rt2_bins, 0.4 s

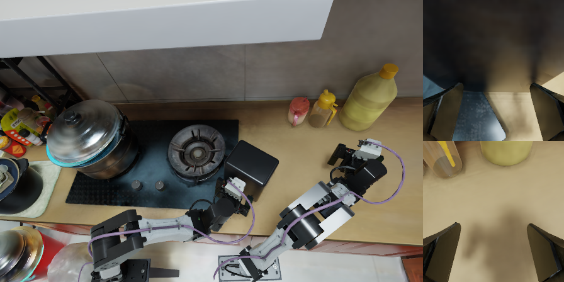R 354 -642 98, 88 -39 -29, -42 -91 -5, 87. L 252 -224 75, 76 -55 -35, -59 -81 -1, 87. Camera -22 -211 915, 51 9 -85, -3 -99 -12

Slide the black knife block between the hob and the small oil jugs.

0 92 149 125 132 135 120 0 147 102 126 133 128 164 0
